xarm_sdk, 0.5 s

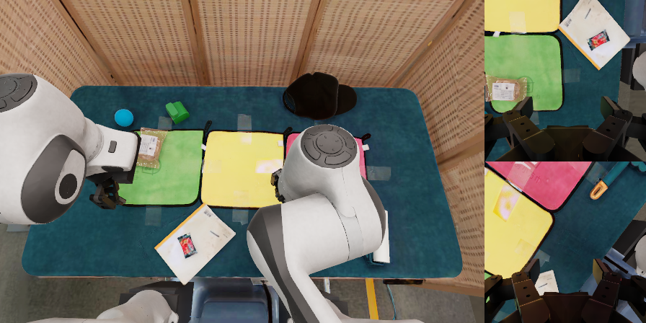R 289 -130 257, -4 -1 -100, -82 -57 4, 65. L 323 252 306, -3 0 -100, -100 0 3, 85. Camera 165 -23 882, 35 1 -94, 4 -100 0
right.set_servo_cartesian([288.8, -130.1, 256.7, 177.5, 0.8, -55.4])
right.set_gripper_position(649)
left.set_servo_cartesian([323.1, 251.7, 306.3, 178.2, -0.2, -89.9])
left.set_gripper_position(849)

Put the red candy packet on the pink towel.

right.set_servo_cartesian([263.4, -48.5, 212.8, 178.0, 2.3, -30.6])
right.set_gripper_position(650)
